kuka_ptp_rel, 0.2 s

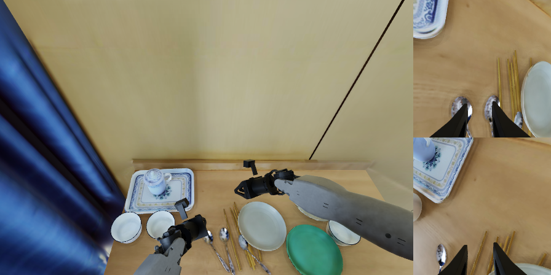R joints -40 -44 72 88 -84 -34 -1, 566 -64 138, 26 62 -74, 49 -74 -46, 25. L joints -16 17 -19 -109 66 35 -33, 447 86 111, 57 -34 -75, 14 -85 50, 25. Torso joints -170. Base. Camera 157 60 878, 69 1 -73, 0 -100 -1

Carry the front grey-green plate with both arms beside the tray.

R: PTP_REL {A1 0.67, A2 -2.35, A3 -0.19, A4 -0.23, A5 -0.53, A6 0.00, A7 3.18}
R: GRIP(24.7)
L: PTP_REL {A1 1.14, A2 -0.05, A3 -0.58, A4 1.04, A5 0.88, A6 0.52, A7 0.70}
L: GRIP(25.6)
